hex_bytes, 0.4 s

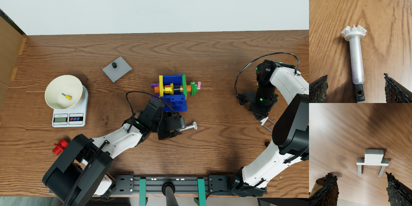R 422 740 212, 28 90 -34, 66 8 75, 48. L 67 743 159, 75 66 7, 12 -3 -99, 50. Camera 799, -4 94 34, 100 4 0

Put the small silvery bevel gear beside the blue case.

8037F880D8107F67FA7B47FE8067F67F8807803744
